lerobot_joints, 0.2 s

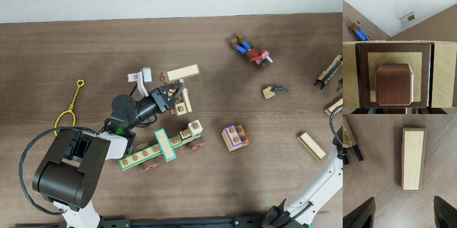R joints -38 133 123 -77 -1 20, 373 -524 93, 4 -1 -100, -83 -55 -2, 52. L joints -22 109 37 70 36 -63, 384 -1 159, 55 -84 -3, -35 -26 90, 31. Camera 29 31 896, 35 -1 -94, -3 -100 0
{"right_j1.pos": -37.6, "right_j2.pos": 133.5, "right_j3.pos": 122.9, "right_j4.pos": -77.0, "right_j5.pos": -1.3, "right_j6.pos": 19.5, "right_grip.pos": 56, "left_j1.pos": -21.7, "left_j2.pos": 108.5, "left_j3.pos": 36.8, "left_j4.pos": 69.9, "left_j5.pos": 36.3, "left_j6.pos": -62.9, "left_grip.pos": 33}

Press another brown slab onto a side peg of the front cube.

{"right_j1.pos": -38.6, "right_j2.pos": 135.1, "right_j3.pos": 121.7, "right_j4.pos": -76.0, "right_j5.pos": -0.6, "right_j6.pos": 18.5, "right_grip.pos": 57, "left_j1.pos": -21.7, "left_j2.pos": 108.5, "left_j3.pos": 36.8, "left_j4.pos": 69.9, "left_j5.pos": 36.3, "left_j6.pos": -62.9, "left_grip.pos": 0}
